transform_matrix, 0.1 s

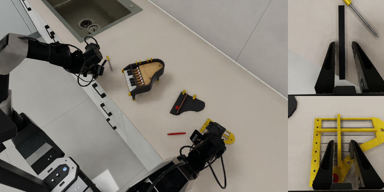R 468 -413 17, 86 1 -51, 1 -100 0, 21. L 420 167 22, 61 20 -77, 30 -95 0, 27. Camera 96 -385 750, 40 33 -85, 63 -77 -1
right matrix: 0.508 0.011 0.861 0.468 0.008 -1.000 0.008 -0.413 0.861 0.003 -0.508 0.017; gripper: 0.021
left matrix: 0.734 0.300 0.609 0.420 0.228 -0.954 0.196 0.167 0.640 -0.005 -0.768 0.022; gripper: 0.027

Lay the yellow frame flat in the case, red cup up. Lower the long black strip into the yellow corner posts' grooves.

right matrix: 0.508 0.011 0.861 0.470 0.004 -1.000 0.010 -0.411 0.861 -0.002 -0.508 0.015; gripper: 0.020
left matrix: 0.736 0.299 0.608 0.422 0.227 -0.954 0.195 0.168 0.638 -0.005 -0.770 0.015; gripper: 0.026
